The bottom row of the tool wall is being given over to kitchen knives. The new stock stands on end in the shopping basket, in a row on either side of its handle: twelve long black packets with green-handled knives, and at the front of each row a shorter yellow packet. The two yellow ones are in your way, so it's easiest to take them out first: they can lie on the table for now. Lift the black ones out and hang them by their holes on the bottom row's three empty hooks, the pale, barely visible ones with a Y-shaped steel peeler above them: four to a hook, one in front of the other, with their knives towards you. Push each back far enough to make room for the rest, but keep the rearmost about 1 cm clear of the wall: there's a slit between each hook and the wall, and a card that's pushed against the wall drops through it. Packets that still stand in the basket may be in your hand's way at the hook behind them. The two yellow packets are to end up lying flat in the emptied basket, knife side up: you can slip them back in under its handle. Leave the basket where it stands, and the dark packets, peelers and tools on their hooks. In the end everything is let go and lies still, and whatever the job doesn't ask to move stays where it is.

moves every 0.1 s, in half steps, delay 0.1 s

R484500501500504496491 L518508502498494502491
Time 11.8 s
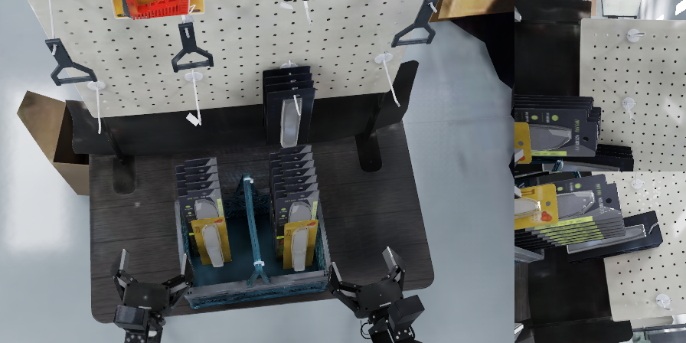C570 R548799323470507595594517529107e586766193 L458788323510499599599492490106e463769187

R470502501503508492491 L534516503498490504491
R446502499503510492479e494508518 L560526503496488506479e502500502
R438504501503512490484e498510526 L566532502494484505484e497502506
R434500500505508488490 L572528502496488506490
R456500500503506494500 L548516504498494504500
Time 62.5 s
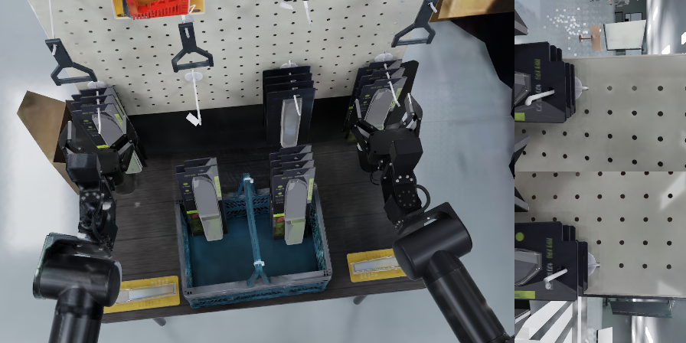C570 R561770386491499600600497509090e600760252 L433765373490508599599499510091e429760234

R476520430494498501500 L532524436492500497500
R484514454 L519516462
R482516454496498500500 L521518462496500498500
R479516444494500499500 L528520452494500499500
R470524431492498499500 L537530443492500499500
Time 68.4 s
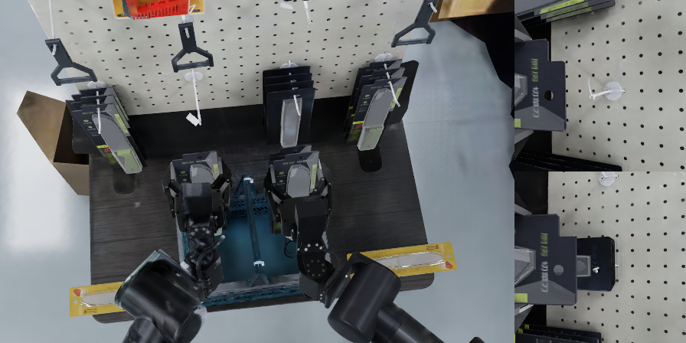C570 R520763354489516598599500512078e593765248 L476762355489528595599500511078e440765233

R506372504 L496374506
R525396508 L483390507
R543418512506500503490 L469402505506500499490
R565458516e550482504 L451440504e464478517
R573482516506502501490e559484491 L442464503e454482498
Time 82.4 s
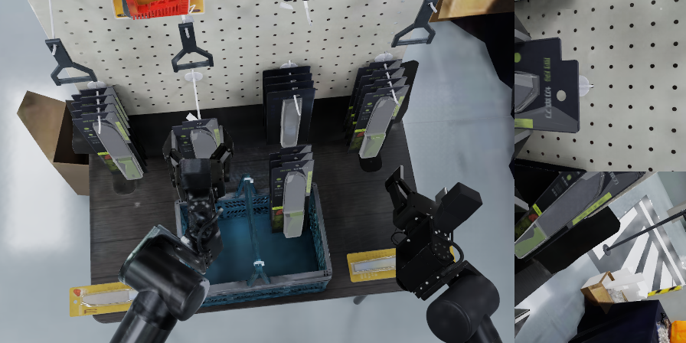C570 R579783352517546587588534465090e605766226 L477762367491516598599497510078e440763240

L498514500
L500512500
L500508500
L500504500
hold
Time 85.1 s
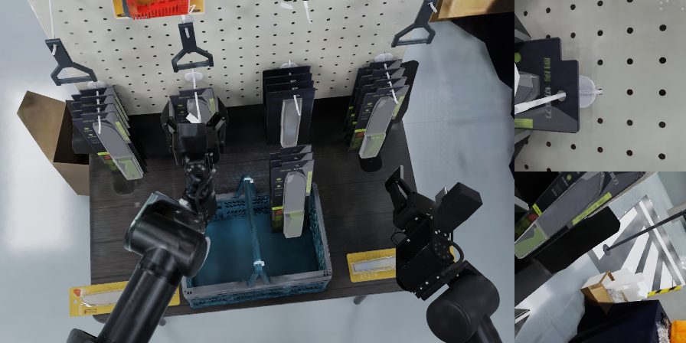C570 R579783352517546587588534465090e605766226 L474769388491515598600499510078e445755255

L497500516
L499500516
L499498516
L499498514
L499498508
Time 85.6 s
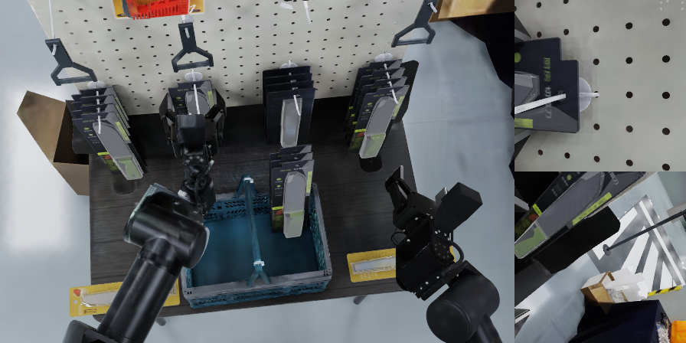C570 R579783352517546587588534465090e605766226 L473770391491515598600499510078e445753258

L500496504e491490507
L500496502e491492507
L496498502
hold
hold
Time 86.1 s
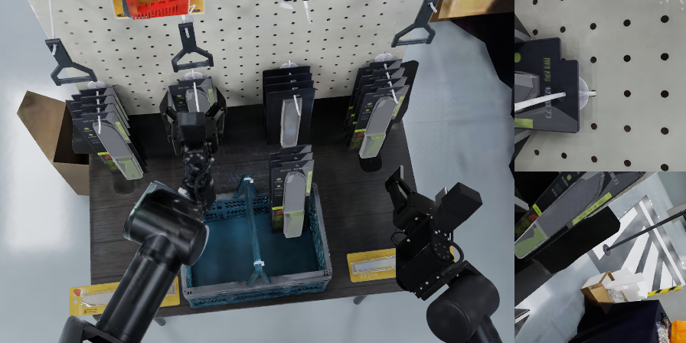C570 R579783352517546587588534465090e605766226 L474769392491515598600499509078e445752259

L498500500500498498514
L498500500500498498514
L500500500500500500512
hold
hold
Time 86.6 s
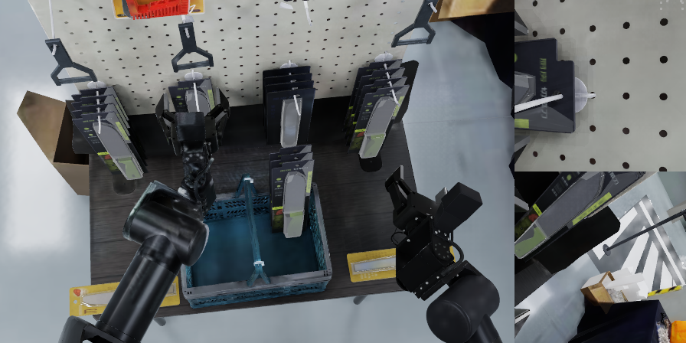C570 R579783352517546587588534465090e605766226 L473769392490515598599498510091e444753258

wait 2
L506502472
L513502443
L528502430496500500500
L536504431494502499500
L542496433496502498500
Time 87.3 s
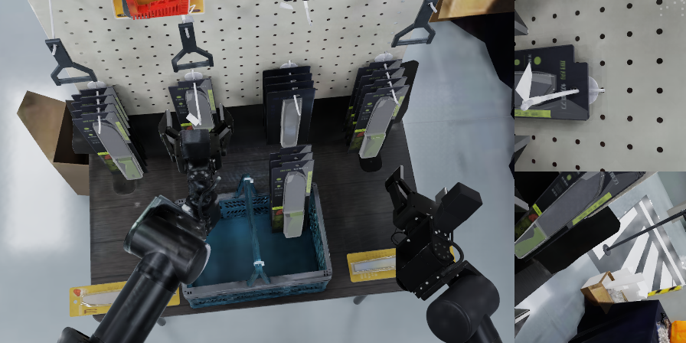C570 R579783352517546587588534465090e605766226 L478768378490517598599498511091e440756252

L528502452
L532500453496502500500
L535500443494500501500
L544496436494500499500
L534500453
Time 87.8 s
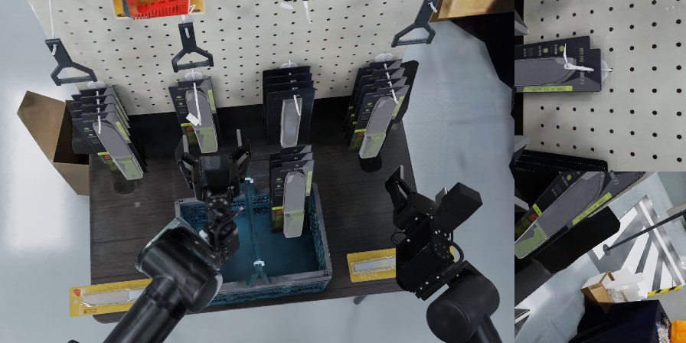C570 R579783352517546587588534465090e605766226 L485768366489521597599499512091e439759246

L532500453496502500500
L535500443494500499500
L546498436494500497500
L534500457
L543510464496502500500
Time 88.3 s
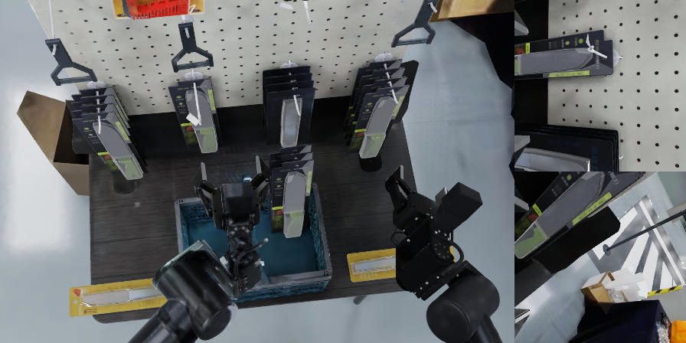C570 R579783352517546587588534465090e605766226 L494768354489525596599499512091e441763241

L551518462494500499500
L558518461
L556526477498500500500
L557536491
L561542495498500502500e539502513
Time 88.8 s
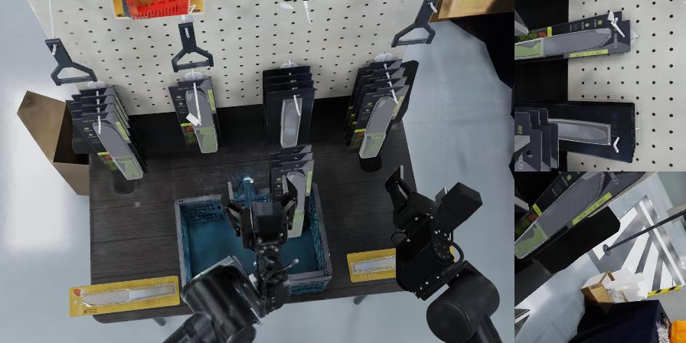C570 R579783352517546587588534465090e605766226 L506774348489528595599498512091e447765240

L541528495e521496516
L534520501
L532520503498500500500
L532520501
L524512504
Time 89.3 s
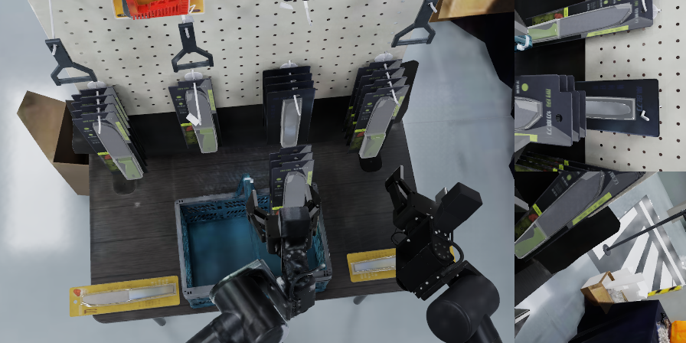C570 R579783352517546587588534465090e605766226 L515781347489531594599499512091e453765243

L518510504e504492518
L516508501e500490522
L514506503
L514508501
L514508501
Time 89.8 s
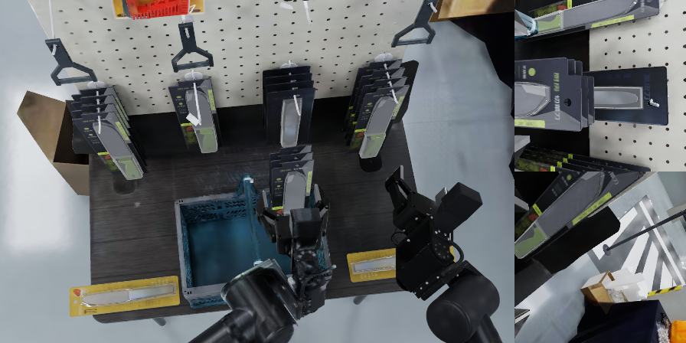C570 R579783352517546587588534465090e605766226 L519784348489531595599499512091e456764246

L514506501
L510502501e496490518
L506498501e492490517
L502496502
hold
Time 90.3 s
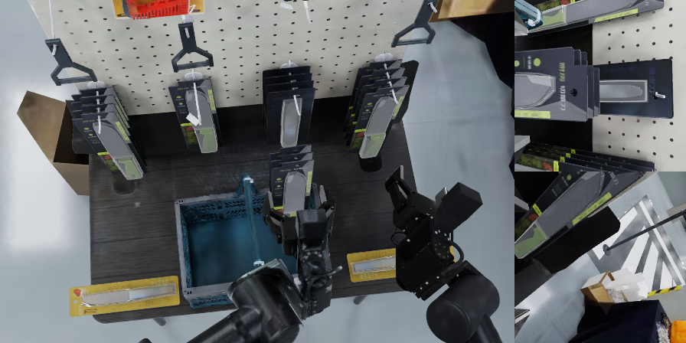C570 R579783352517546587588534465090e605766226 L521785348489530595599499512091e457763248

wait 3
L497504514
L496508526498500500500
L493510536
L494508542
L495508532e502482528
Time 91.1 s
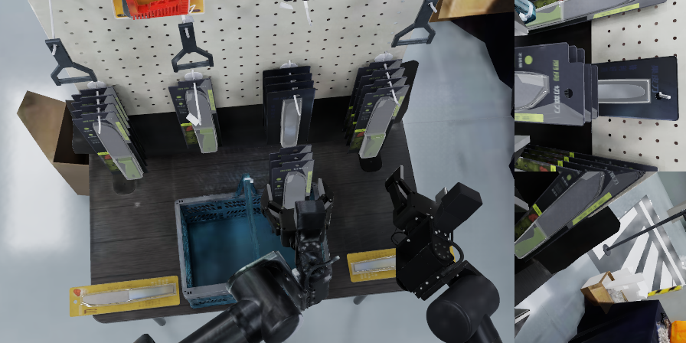C570 R579783352517546587588534465090e605766226 L520787354489531595599500512091e458761250

L496506522e498484526
L497502512500502502478
L500502504500500502478
L500500500500500500484
L502500500500500500492
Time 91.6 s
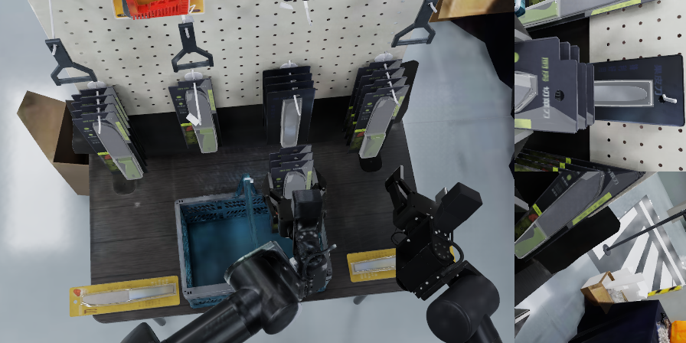C570 R579783352517546587588534465090e605766226 L520788357488531594599500512078e457759254

L500500500500500500492
L500500500500500500492
L500476500
L500452500
L502408504
L500382504
L499364506
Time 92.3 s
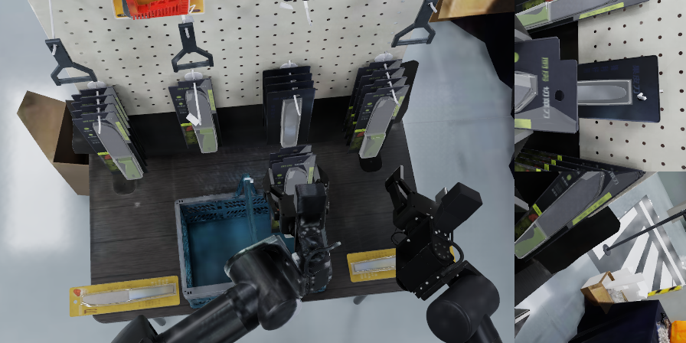C570 R579783352517546587588534465090e605766226 L520774356488532594599501512078e456756257

L497366506
L497366506
L499366506
L502366504
L502366504
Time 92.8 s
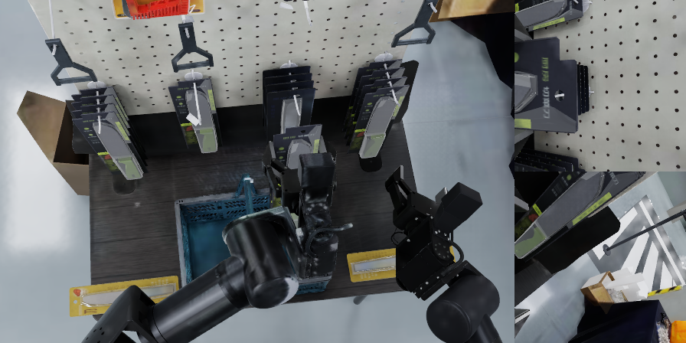C570 R579783352517546587588534465090e605766226 L520743356488532594599501512078e455748266

L497368506
L494370505
L473390510506500499490
L453410512508502499490e460454525
L432450516508500499490e435470508
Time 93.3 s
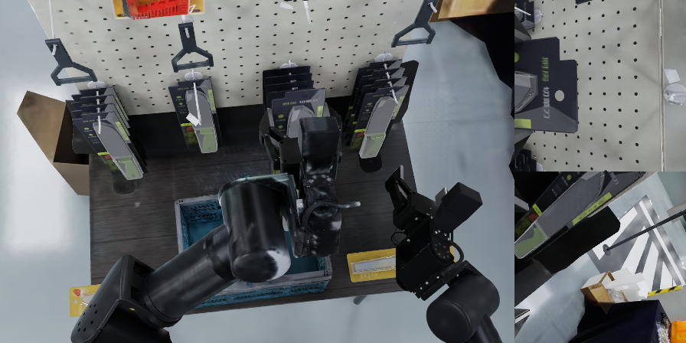C570 R579783352517546587588534465090e605766226 L516717358490531595599500511078e454738274

L424470518510498499490
L426486516508500501490
L453492508
L451494510504498498490
L441496513506500499490
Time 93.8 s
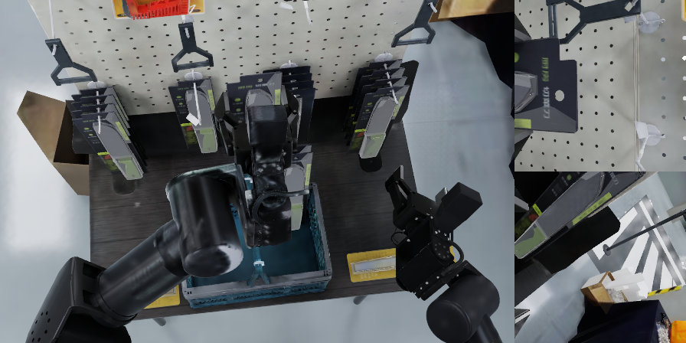C570 R579783352517546587588534465090e605766226 L500713361491524597599499510078e439735271

L418494517508498501490
L441494511508498501490
L447508511508498501490
L443524513508500499490
L439528513
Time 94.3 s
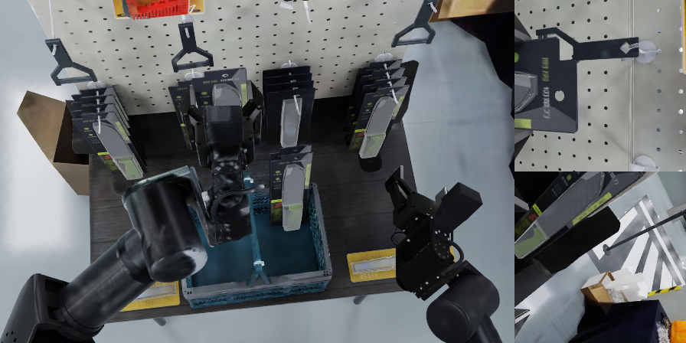C570 R579783352517546587588534465090e605766226 L486715365491519598600498509078e430736266

L457542508504498500490
L471556508
L476576504
L484550503e498528474
L488550503502498502490e504530474
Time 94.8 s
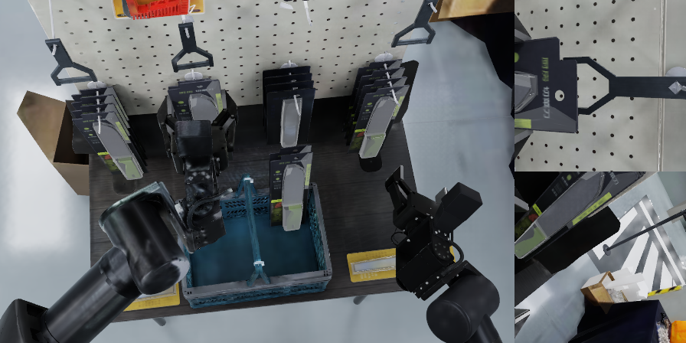C570 R579783352517546587588534465090e605766226 L479728366491518598600498510078e424742258

L490558505
L488582503
L490558501
L494556499
L496560502
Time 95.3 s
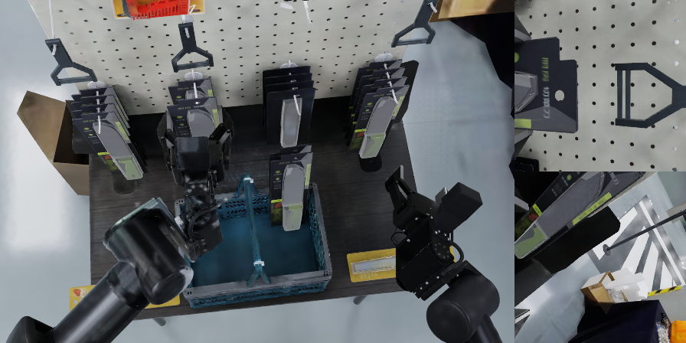C570 R579783352517546587588534465090e605766226 L477742367491515598599497510078e425748252

L496578500
L498558500
L498548500
L498540502
L500540500
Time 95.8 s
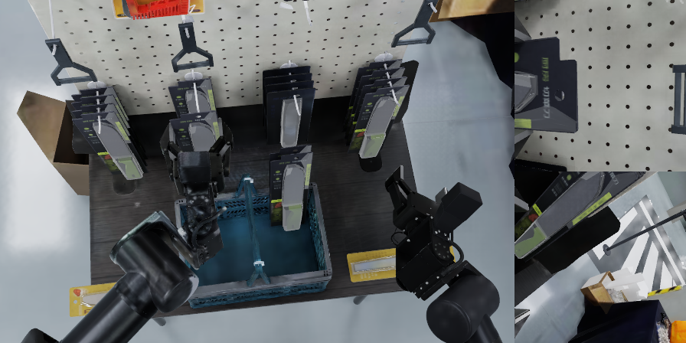C570 R579783352517546587588534465090e605766226 L477755367490516598599497510078e426751249

L500530500e513516487
L500522500e511516489
L496518500
L496514502
L498512502
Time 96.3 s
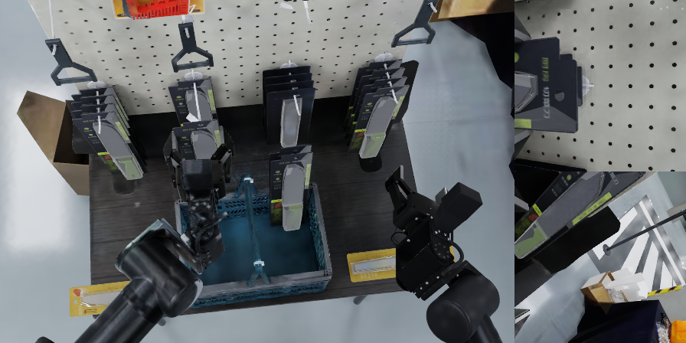C570 R579783352517546587588534465090e605766226 L477761367490516598599497510078e428754247

L500514502
L500514500
L500510500
hold
hold
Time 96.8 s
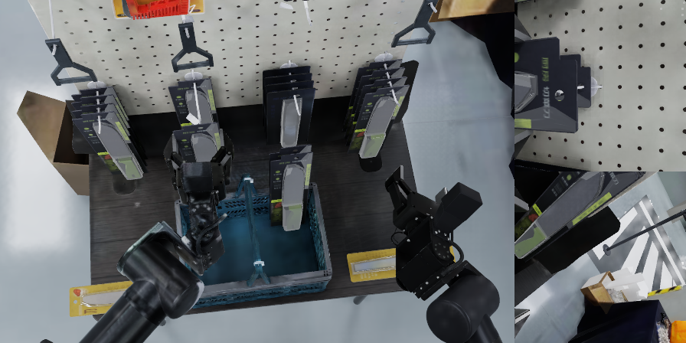C570 R579783352517546587588534465090e605766226 L477764367490516598599497510078e429755246

hold
hold
hold
hold
L497502506
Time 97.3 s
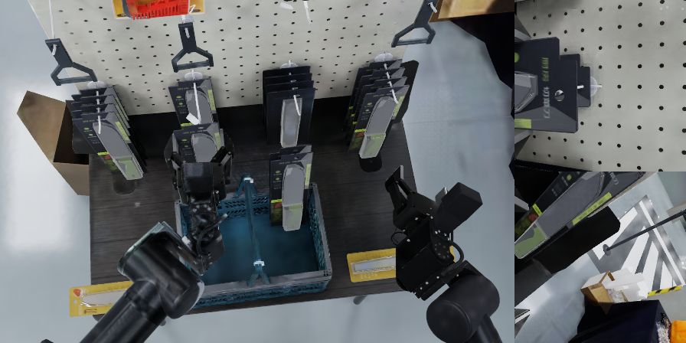C570 R579783352517546587588534465090e605766226 L477764367490516598599498510078e429755246

L497504512502502500490
L497506516
L497506516
L498506518
L496506520
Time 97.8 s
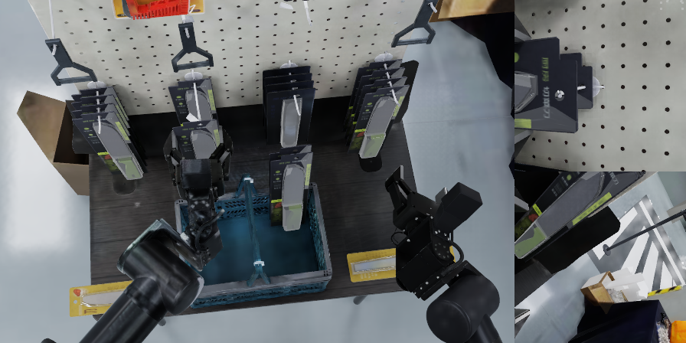C570 R579783352517546587588534465090e605766226 L477766371491515598600498509078e431755248

L496508524
L496508526
L495504536
L492500542
L493496530
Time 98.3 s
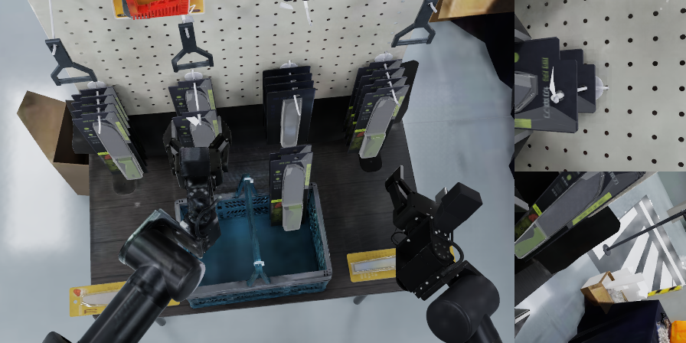C570 R579783352517546587588534465090e605766226 L476769378491516598600498509078e435754252

L494496526
L494496528
L494496528
L494496522
L496494518
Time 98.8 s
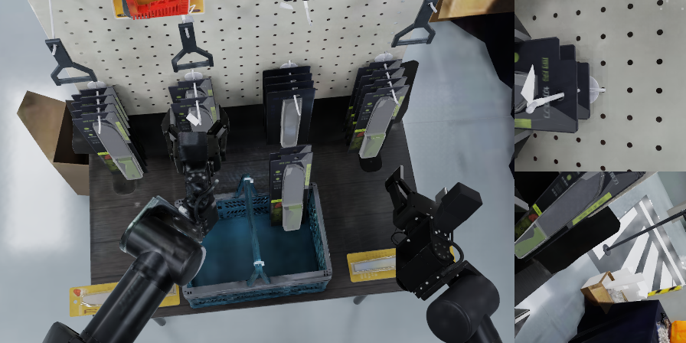C570 R579783352517546587588534465090e605766226 L475769384491515598600498509078e438753255

L494496518
L494496518
L494496518
L497496516
L497496510
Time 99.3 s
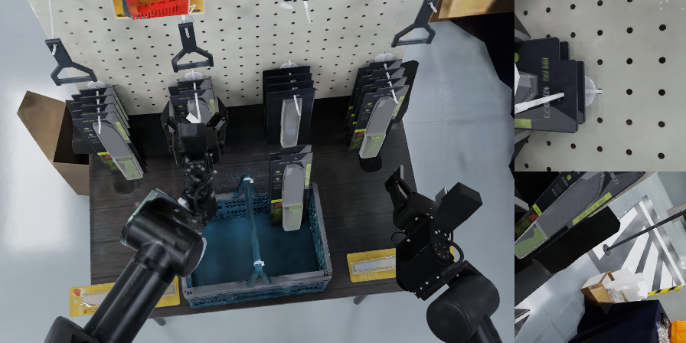C570 R579783352517546587588534465090e605766226 L474769387491515598600498509078e439752257

L498494504
L498494502
L496496502
L496496502
L498496502
L498496502
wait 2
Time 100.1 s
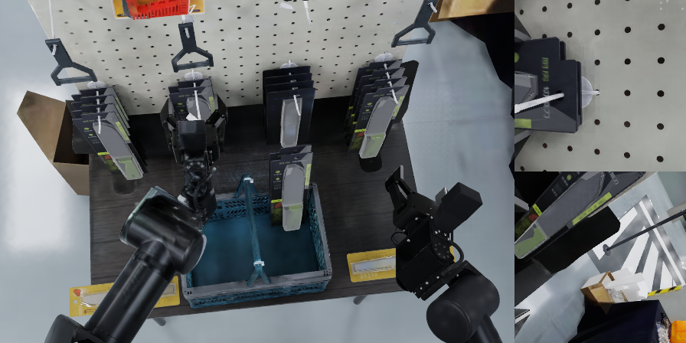C570 R579783352517546587588534465090e605766226 L474769388491515598600498509078e440751258

hold
hold
L500500500500500500514
L500500500500500500514
L500500500500500500512
hold
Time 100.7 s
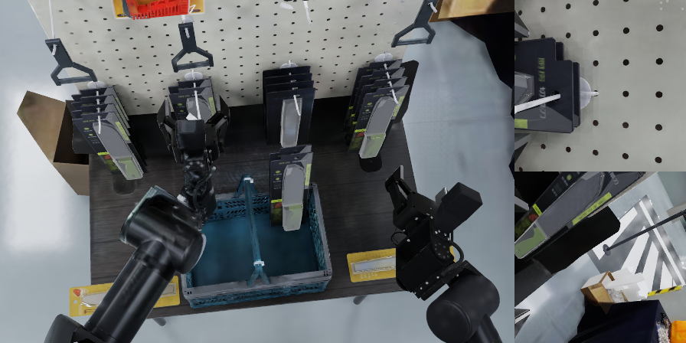C570 R579783352517546587588534465090e605766226 L474768388491515598600498509091e439751258

hold
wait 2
L504502476
L508502455
L523510440
L538514435494500499500
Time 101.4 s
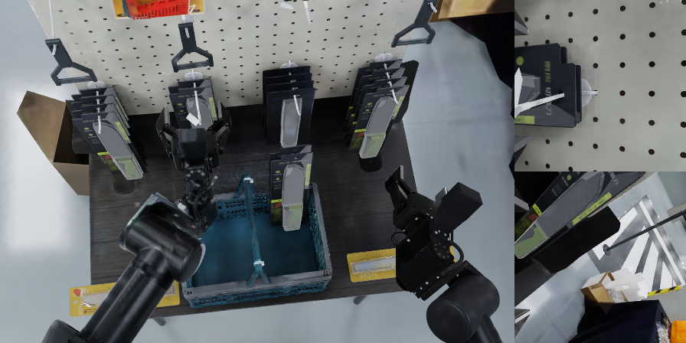C570 R579783352517546587588534465090e605766226 L475768381490514599599498510091e437753254

L542514437494500499500
L543512441
L545518440494500499500
L547516442494502499500
L547512442494502499500
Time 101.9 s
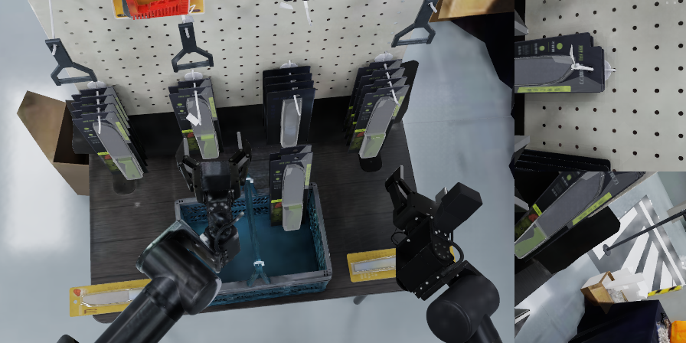C570 R579783352517546587588534465090e605766226 L485769366490518598599498511091e436757247

L547516440494500501500
L547514444e518522473
L556518453496502500500e530524478
L560522459494500497500
L555518469
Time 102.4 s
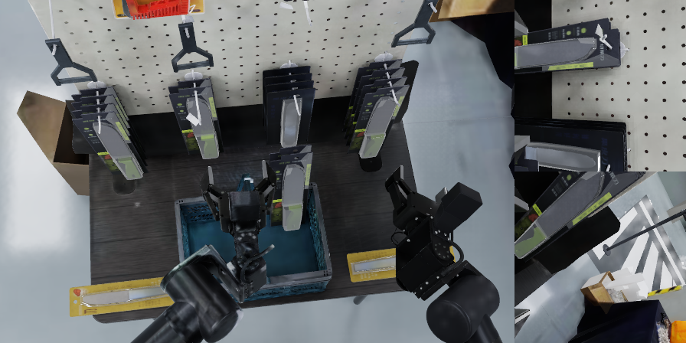C570 R579783352517546587588534465090e605766226 L497773354489521597599499512091e440761243

L560522481496500500500
L563526489
L563526493
L536516497
L528514500
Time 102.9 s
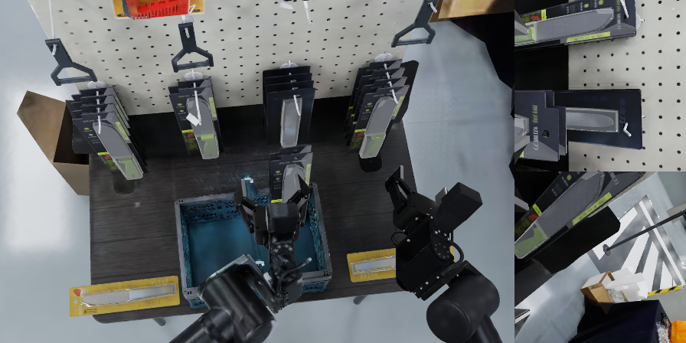C570 R579783352517546587588534465090e605766226 L510778351489523597599499511091e450764244

L530514501e516492519
L534514499e516492521
L528512500496502502500
L524512500
L520510502
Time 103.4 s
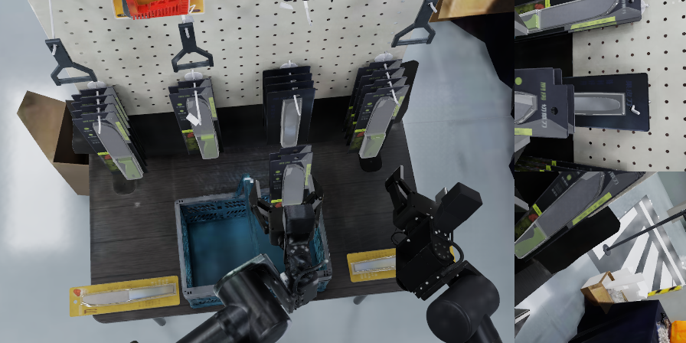C570 R579783352517546587588534465090e605766226 L516780352489523597599500511091e454763247

L516512499
L516508499e505492516
L516508499e504490520
L516508501
L508508501
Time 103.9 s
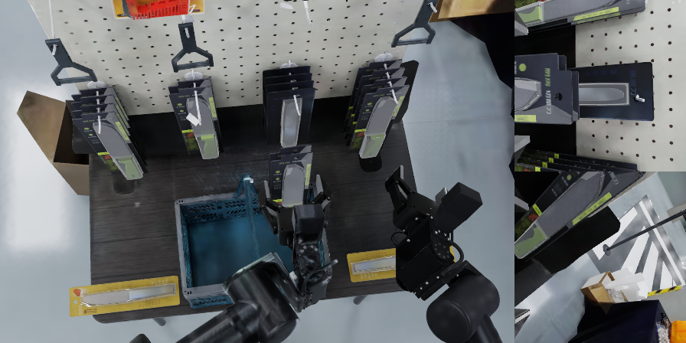C570 R579783352517546587588534465090e605766226 L520781352489523597599500512091e456762249

L504506498
L502504498
L502504498
L502504498
hold
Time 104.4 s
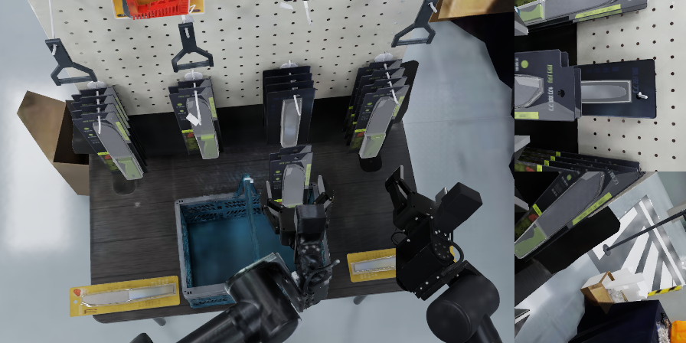C570 R579783352517546587588534465090e605766226 L520782352489524597599500511091e456761250

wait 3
L499502514
L498506526
L495506538
L492506542
L493504534
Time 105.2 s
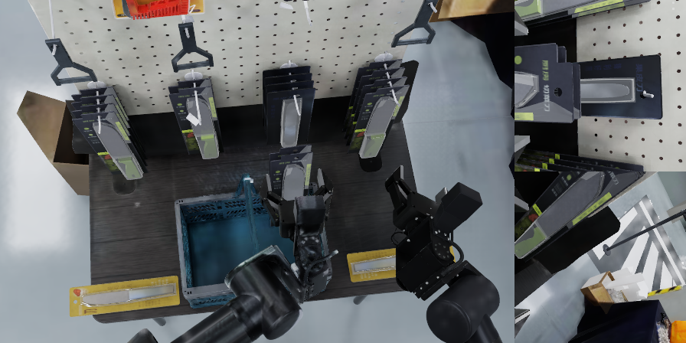C570 R579783352517546587588534465090e605766226 L520784358489524596599500511091e458760252

L496502522e502484524
L499500510500498498478e498486518
L497496506502500502478
L498500502502500500484
L498502502500500500492
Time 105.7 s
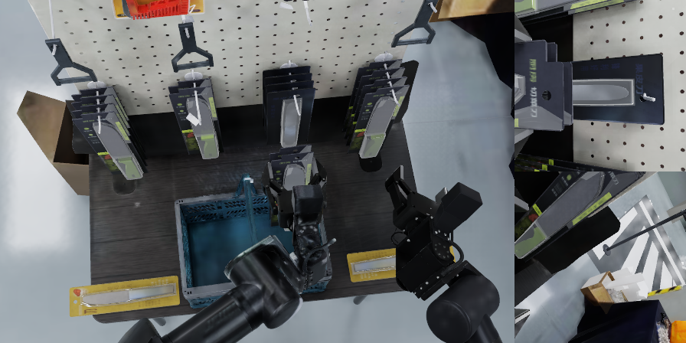C570 R579783352517546587588534465090e605766226 L520784361489524596599499512078e459758255

L498502500500500500492
L500500500500500502492
L500476500
L498452500
L500408504
